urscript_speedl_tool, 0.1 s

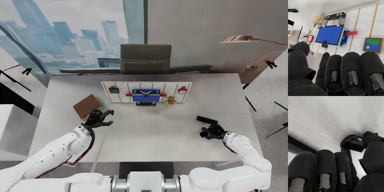R 418 1222 318, -49 86 -14, 29 1 -96, 31, tips -21 -127 194, -12 -167 195, -19 -118 105, -9 -115 98, 5 -116 88. L -204 954 342, 85 52 6, 3 -15 99, 32, tips -23 135 201, -15 170 194, -13 122 113, 1 121 103, 13 122 91. Camera 1233, -1 89 45, 100 2 0

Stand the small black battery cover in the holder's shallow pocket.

speedl(in_tool([0.011, 0.013, 0.004, -0.06, 0.04, -0.01]), a=5) # right
rq_move(255) # right
set_thumb([0.000, 0.000, 0.000]) # right
set_index([0.000, 0.000, 0.000]) # right
set_middle([0.000, 0.000, 0.000]) # right
set_ring([0.000, 0.000, 0.000]) # right
set_little([0.000, 0.000, 0.000]) # right
speedl(in_tool([0.000, 0.000, 0.000, 0.00, 0.00, 0.00]), a=5) # left
rq_move(164) # left
set_thumb([0.000, 0.000, 0.000]) # left
set_index([0.000, 0.000, 0.000]) # left
set_middle([0.000, 0.000, 0.000]) # left
set_ring([0.000, 0.000, 0.000]) # left
set_little([0.000, 0.000, 0.000]) # left
